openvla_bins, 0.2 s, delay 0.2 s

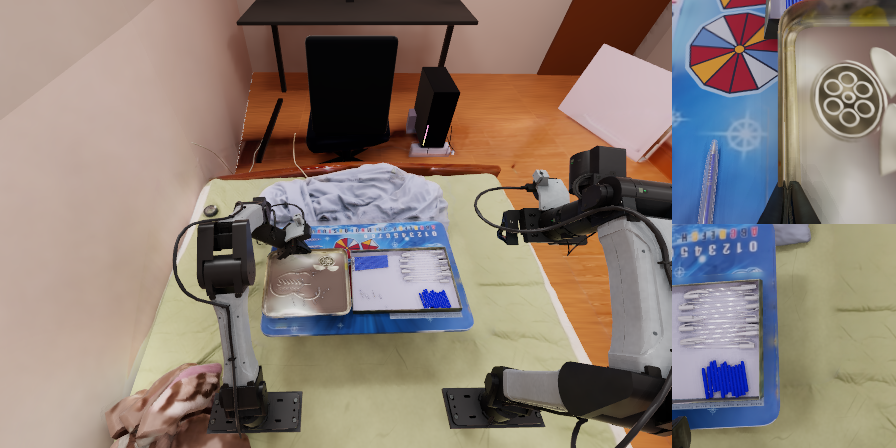R 404 20 620, 2 20 98, 100 1 -3, 98. L -91 83 915, 77 39 51, 5 76 -65, 2. Camera 804, -2 -65 -76

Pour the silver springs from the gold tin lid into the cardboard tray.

128 128 128 128 128 128 255 128 128 128 128 128 128 0
